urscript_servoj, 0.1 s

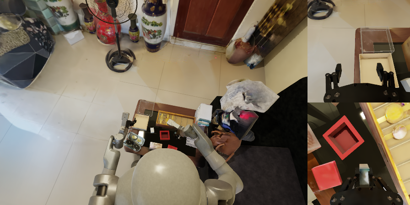R joints 19 33 -44 -95 -5 62 43, 381 -129 111, 17 26 -95, 84 -54 0, 16. L joints 14 18 6 -106 -16 36 1, 461 237 177, 81 -11 -58, -14 -99 -1, 69. Camera 69 42 1350, 42 1 -91, 6 -100 1
servoj([0.3332, 0.5776, -0.7735, -1.6596, -0.0792, 1.0749, 0.7564]) # right
rq_move(197) # right
servoj([0.2470, 0.3168, 0.1009, -1.8579, -0.2784, 0.6244, 0.0224]) # left
rq_move(0) # left

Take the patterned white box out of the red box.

servoj([0.2207, 0.5345, -0.6513, -1.6781, -0.0587, 1.1454, 0.6482]) # right
rq_move(216) # right
